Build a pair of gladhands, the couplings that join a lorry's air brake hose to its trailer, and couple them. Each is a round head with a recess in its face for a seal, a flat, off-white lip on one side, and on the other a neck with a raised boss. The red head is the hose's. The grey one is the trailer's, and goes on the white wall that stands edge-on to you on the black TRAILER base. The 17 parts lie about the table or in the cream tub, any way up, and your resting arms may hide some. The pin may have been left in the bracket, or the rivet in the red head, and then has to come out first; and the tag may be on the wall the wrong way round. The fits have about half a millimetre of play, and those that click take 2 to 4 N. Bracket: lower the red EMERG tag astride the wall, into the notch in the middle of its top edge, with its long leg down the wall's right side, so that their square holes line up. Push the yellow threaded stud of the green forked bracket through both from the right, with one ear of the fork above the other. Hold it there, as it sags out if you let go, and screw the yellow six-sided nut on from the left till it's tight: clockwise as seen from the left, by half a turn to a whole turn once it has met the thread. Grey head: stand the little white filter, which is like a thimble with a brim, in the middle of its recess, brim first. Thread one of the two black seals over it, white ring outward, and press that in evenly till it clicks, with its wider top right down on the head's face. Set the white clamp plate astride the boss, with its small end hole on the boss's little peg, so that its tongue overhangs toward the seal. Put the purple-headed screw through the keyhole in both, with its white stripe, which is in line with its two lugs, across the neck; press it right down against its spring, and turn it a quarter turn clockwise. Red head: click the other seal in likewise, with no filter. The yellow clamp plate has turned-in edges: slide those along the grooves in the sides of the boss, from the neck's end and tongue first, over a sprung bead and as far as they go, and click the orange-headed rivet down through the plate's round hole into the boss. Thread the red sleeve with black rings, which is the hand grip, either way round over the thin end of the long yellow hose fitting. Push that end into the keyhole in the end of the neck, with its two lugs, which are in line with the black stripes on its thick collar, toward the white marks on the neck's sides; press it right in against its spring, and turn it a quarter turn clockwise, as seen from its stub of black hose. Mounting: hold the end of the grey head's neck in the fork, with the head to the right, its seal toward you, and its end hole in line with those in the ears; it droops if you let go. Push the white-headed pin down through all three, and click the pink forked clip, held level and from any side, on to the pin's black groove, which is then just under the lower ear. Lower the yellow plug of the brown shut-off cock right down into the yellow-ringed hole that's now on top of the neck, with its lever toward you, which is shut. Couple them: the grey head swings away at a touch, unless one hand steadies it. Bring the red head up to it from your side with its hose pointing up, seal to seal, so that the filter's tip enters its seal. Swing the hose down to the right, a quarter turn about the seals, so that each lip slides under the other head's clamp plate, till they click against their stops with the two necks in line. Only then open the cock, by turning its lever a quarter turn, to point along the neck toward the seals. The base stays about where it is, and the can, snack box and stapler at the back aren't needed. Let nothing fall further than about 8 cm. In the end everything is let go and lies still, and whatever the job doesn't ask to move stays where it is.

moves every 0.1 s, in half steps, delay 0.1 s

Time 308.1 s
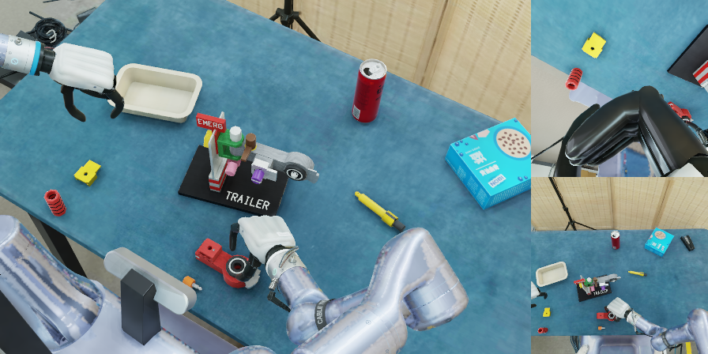C557 R487767380430570485478499597051e548675326 L421737440507592461598500517045e373651399

R581436460 L460544489506438506509
R599464446 L458560493506438506509
R608484436 L459574487502436503510
R604486436 L464580487503436501508
R608492438 L473588486502438499508
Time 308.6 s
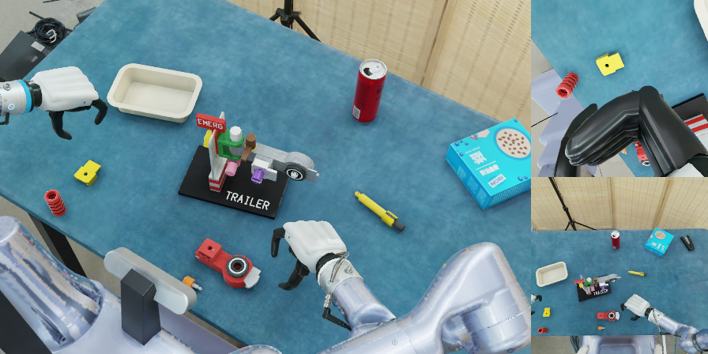C557 R508754368429569486479498598051e558659312 L411751440516596479577501564052e359650386

R564496463 L489560486497460495507
R563496461 L493568485499458494505
R582490450 L492568498506472501500
R611496436 L504572483494484494500
R602494437 L499536498
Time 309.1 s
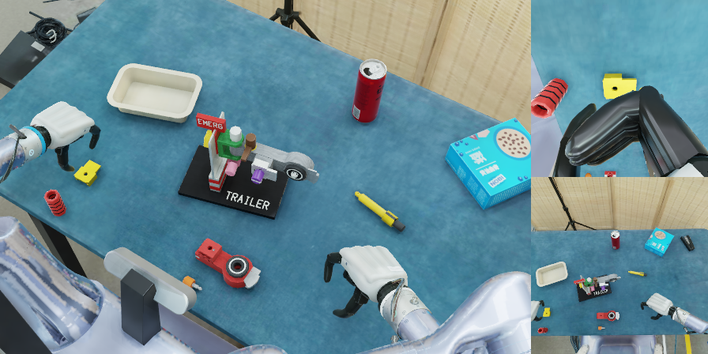C557 R530752356430570486479498598051e562654301 L407769437522597487551500586055e353672378

R601496435 L500512500e498516489
R601498435 Le496506490
R598498435
R575502449
R553506460
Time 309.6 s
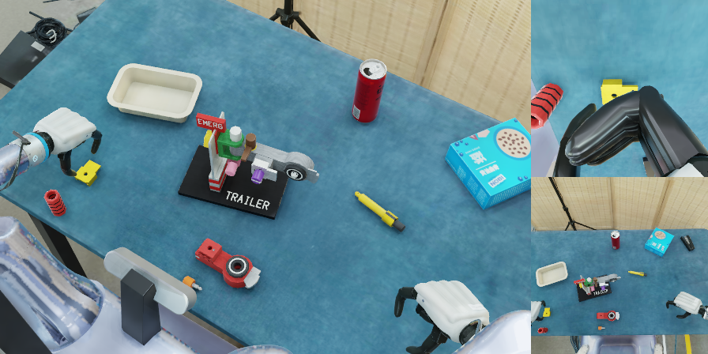C557 R557751341431571486479498598051e563658293 L407772438522597487550500587055e353677377

R522504479
R505504492
R496500500
hold
hold
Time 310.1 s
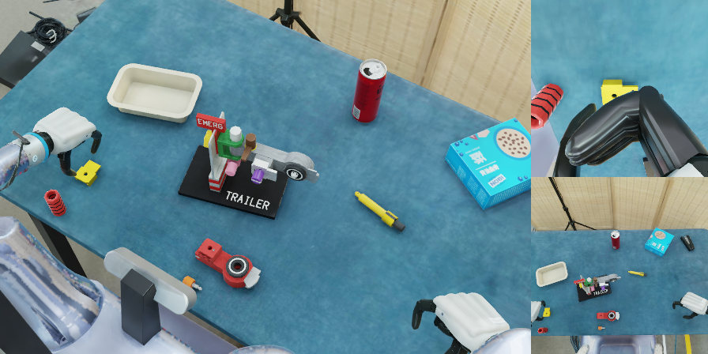C557 R562752337431571486478498598051e564662291 L407772438522597487550500587055e353677377

L502514499
L503528498
L504532495
L506532494
L505526497
L505520497
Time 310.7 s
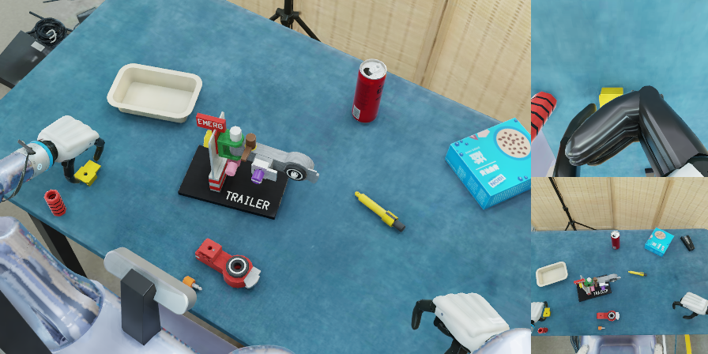C557 R561752337431571486478498598051e564662291 L407779437522597487550500587056e355682376

L502510499500500500494
L502504499500500500494
L503502501500500500491
L502502499500500500493
L502502499500500500460
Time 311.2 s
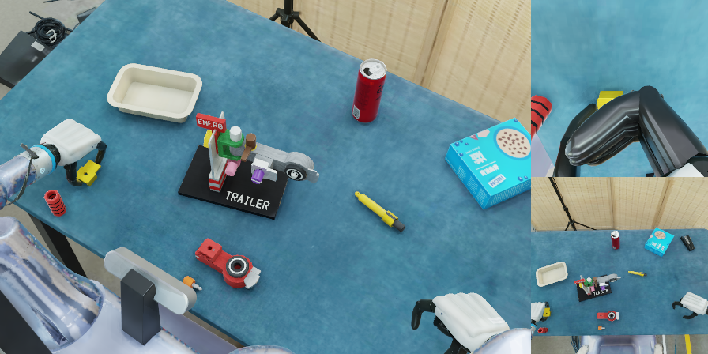C557 R561752337430570486478498598051e564662291 L408781437522597487550500587051e356684376

L502502499500500500460
L502502499499500498460
L499500498499500498460
L499500498500502500460
hold
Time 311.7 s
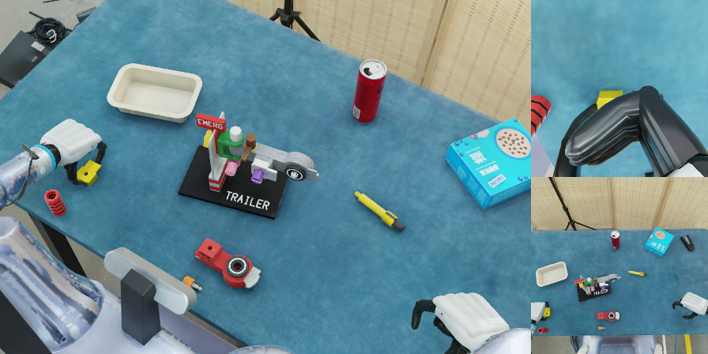C557 R561752337430571486478498598051e564662291 L408781437522597487550500586047e356684376

hold
hold
L500472500
L500442500
L518422498502518499490
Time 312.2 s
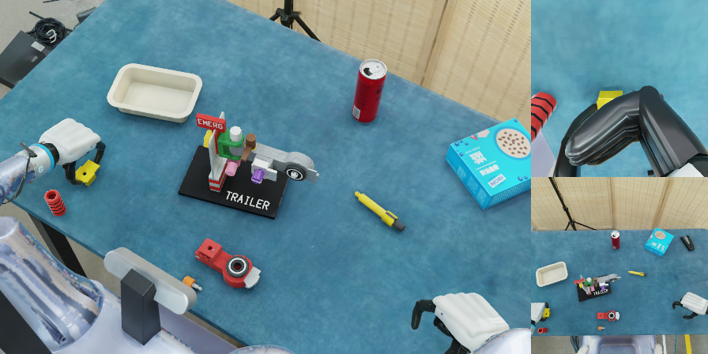C557 R561752337430571486478498598051e564662291 L408778436522597486551501586047e355681377

L534420493502536499490
L554450488503552501490
L570478485503558501490
L575504480503562505490e536488555
L577510481505562504490
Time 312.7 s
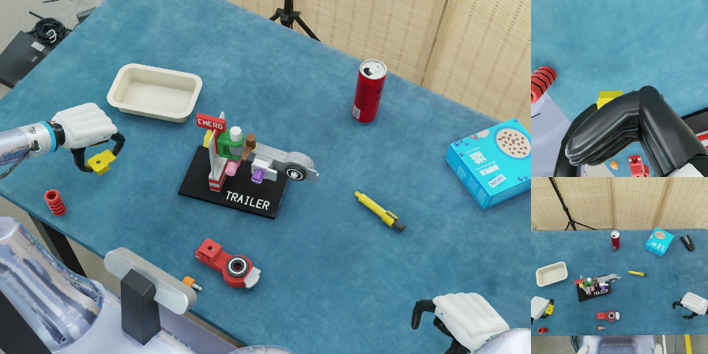C557 R561752337430571486478498598051e564662291 L421765433518596478578500562047e356669384

L576526482504562502490
L577540481503562501490
L551550487504542500490
L526554493504520500490
L507534496
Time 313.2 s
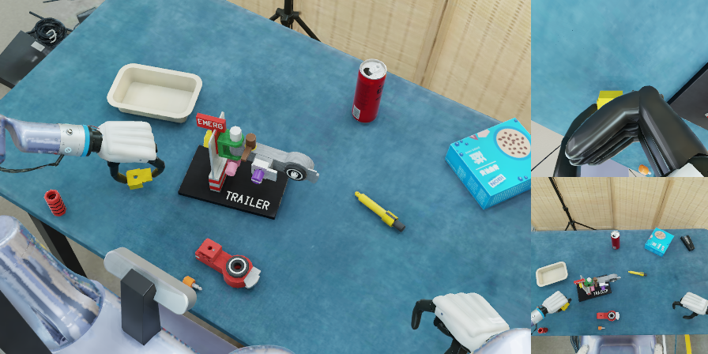C557 R561752337430571486478498598051e564662291 L436775429506597475597500522047e371673398

L507508496
L506496499
L504498500
L504498500
L504498500
L504498500
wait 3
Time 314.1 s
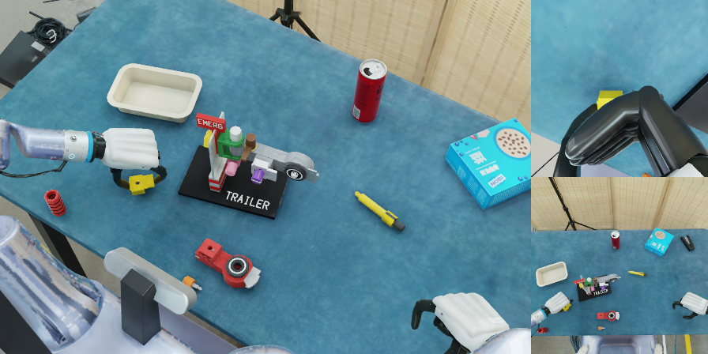C557 R561752337430570486478498598051e564662291 L437777428505597475598500521047e373677398

hold
L500506500498498501490
L500510500
L498514501498496501490
L498514501
L498514501
L497508502
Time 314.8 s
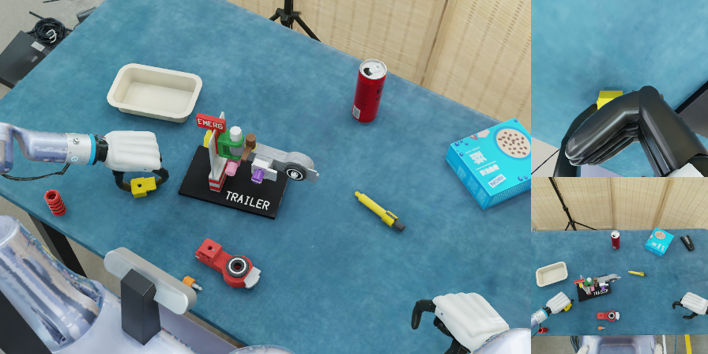C557 R561752337430570486478498598052e564662291 L437780428505596474597501522047e373679398

L497504499
L496502498
hold
hold
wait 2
L500500500498500501514
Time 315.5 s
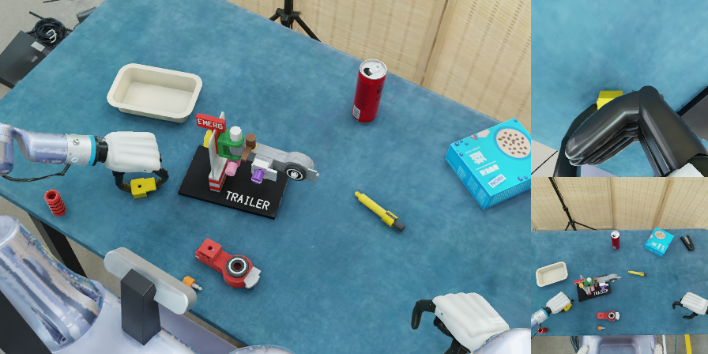C557 R561752337430570486478498598052e564662291 L437781428505596474597501523047e374680398

L500498500500500500507
L501498502500502500522
L501498502499500498520
L502498503500500500510
L500500500500500500505
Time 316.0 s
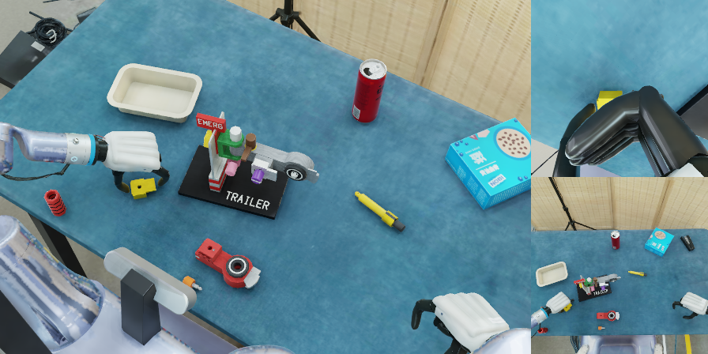C557 R561752337430570486478498598052e564662291 L437780428506596473598500522058e374679398

hold
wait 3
L499470503
L499440506
L498430508495482491500
L496436505491466485500
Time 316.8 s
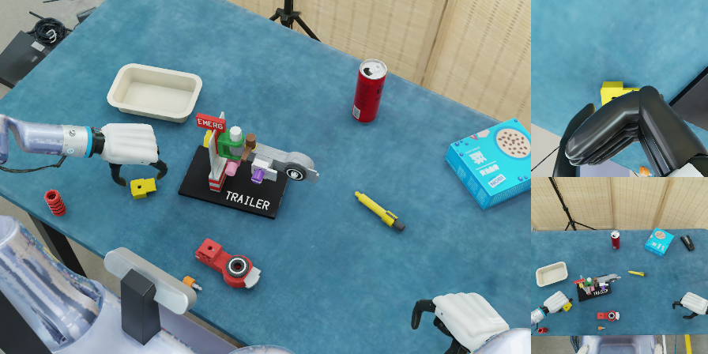C557 R561752337430570486478498598052e564662291 L437773429507596473597499524059e371674397

L489460497486456478500
L488476496484450474500
L486490492483448476500
L488492491482448474500
L488496491483448473496
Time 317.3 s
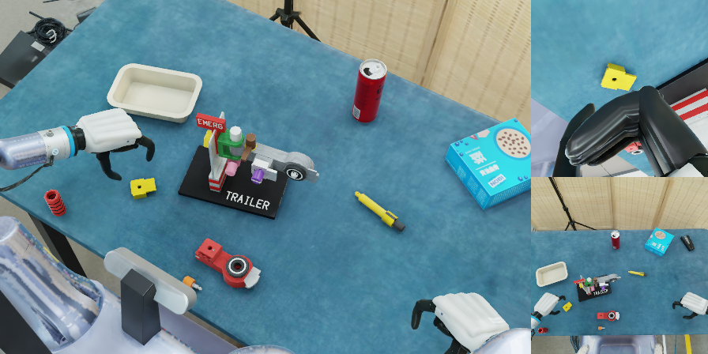C557 R561752337430570486478498598052e564662291 L434765429537588471578487562059e359675385

L488498491483448473500e469556411
L488500491483448473500e478558408
L488500491483448473500
L490502492482448471495
L490502495485448472495
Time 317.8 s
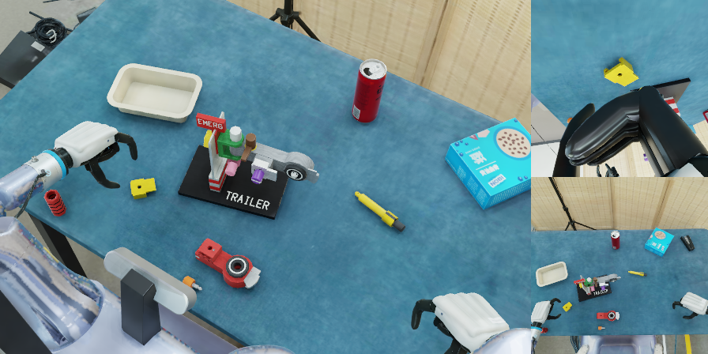C557 R561752337430570486478498598052e564662291 L430765427567573485538485591059e353689364

L490506495485448472500
L492508495485448472500
L496514498483448473500e544562426
L501520497485448472500e555564433
L510528501490464480500
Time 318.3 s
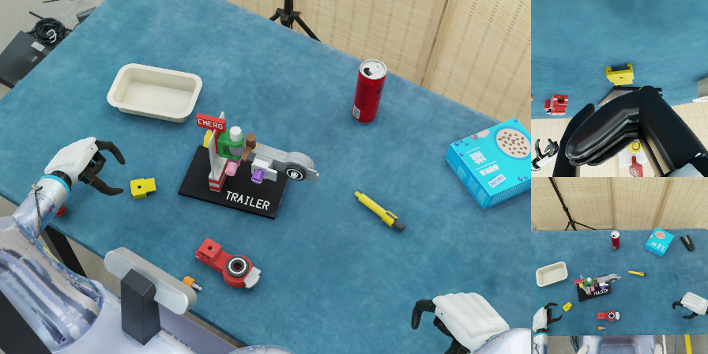C557 R561752337430570486478498598052e564662291 L428768426583555511490495599057e359703347

L518540503495482491500
L513526502498494497500
L506506501
hold
hold
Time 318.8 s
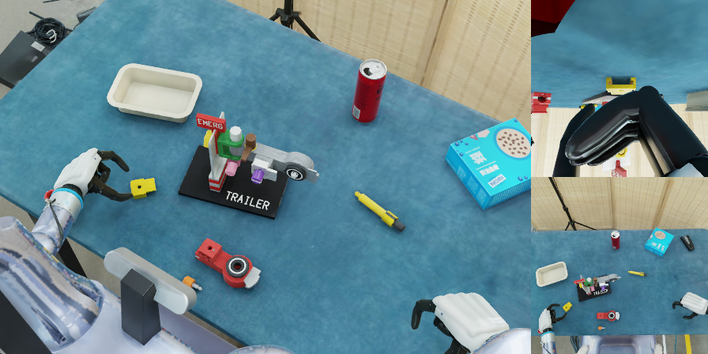C557 R561752337430570486478498598052e564662291 L430774426585549520477500597057e367710343

L507512503
L515524505
L517528504
L515524505
L512520504e512508530
L512516504e509506534
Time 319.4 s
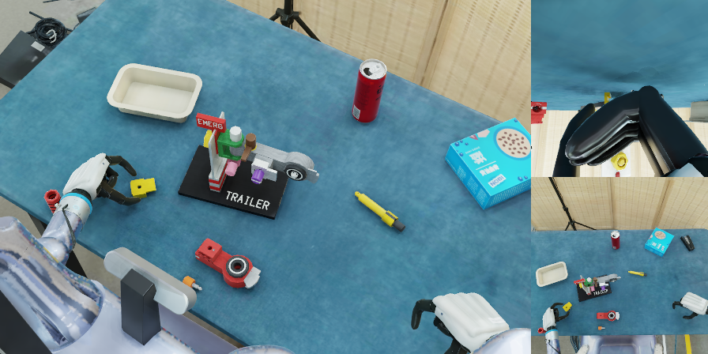C557 R561752337430570486478498598052e564662291 L433779427585549520477499597057e371713345

L507512500501500502489
L502506499501500502489
L503502498500500500490
L504500500500500500494e497496525
L503500501500500500463e496494531
